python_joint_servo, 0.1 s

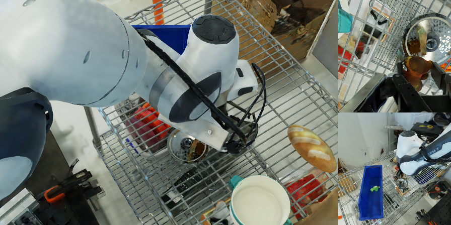R joints 3 39 6 -108 -10 148 -15, 630 108 90, 3 0 -100, -52 85 -2, 45. Camera 341 -244 931, 24 44 -86, 88 -48 0
arm.servo_j([0.060, 0.680, 0.110, -1.883, -0.171, 2.590, -0.257])
arm.gripper.move(0.045)

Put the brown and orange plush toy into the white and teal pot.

arm.servo_j([0.004, 0.664, 0.042, -1.861, -0.064, 2.523, -0.091])
arm.gripper.move(0.005)
